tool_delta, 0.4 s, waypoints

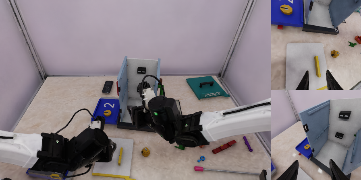R 7 463 453, -50 29 82, 86 12 49, 59. L -91 564 348, 40 67 63, 91 -36 -20, 32. Camera 664, 0 65 76, 100 0 0

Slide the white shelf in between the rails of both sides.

R500500500500500500501 L426518483534526515501
